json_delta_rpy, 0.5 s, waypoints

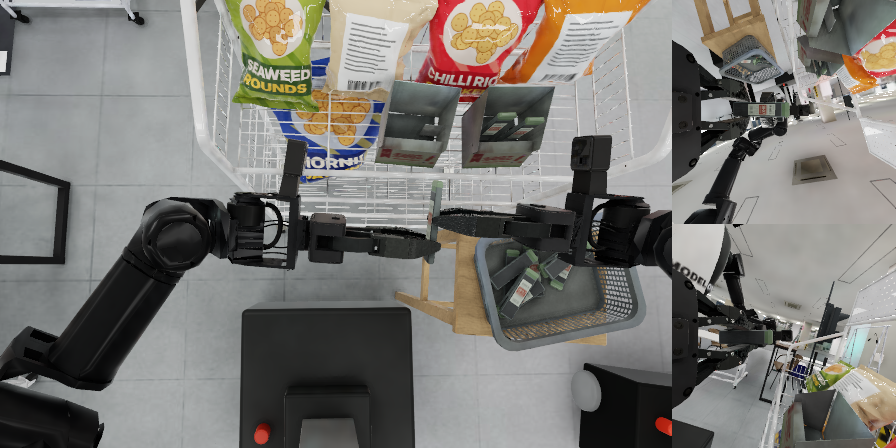R 359 -151 185, 9 100 -2, 27 -4 -96, 28. L 327 -139 176, -9 -100 -1, -29 2 96, 29. Camera 300 6 697, 11 -3 -99, -2 -100 3

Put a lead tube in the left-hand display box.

{"right": {"rotation": {"roll": 0.1, "pitch": 0.0, "yaw": 0.0}, "grip": 0.46}, "left": {"grip": 0.20}}
